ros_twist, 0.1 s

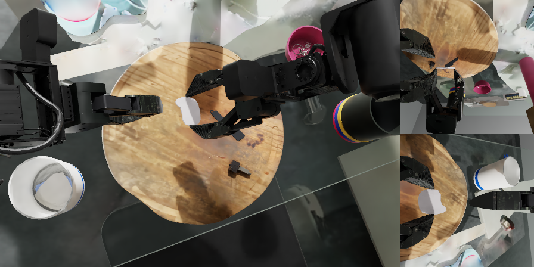R 299 10 134, 13 62 -77, 98 -20 0, 52. L 311 81 186, -13 -74 -67, -12 -65 75, 32. Camera 203 141 867, 7 -18 -98, -32 -94 15

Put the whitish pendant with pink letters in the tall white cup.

right_twist: {linear: {x: 0.000, y: 0.000, z: 0.000}, angular: {x: 0.00, y: 0.00, z: 0.00}}
right_gripper: {position: 0.041}
left_twist: {linear: {x: 0.012, y: -0.027, z: 0.000}, angular: {x: -0.13, y: 0.04, z: 0.00}}
left_gripper: {position: 0.032}
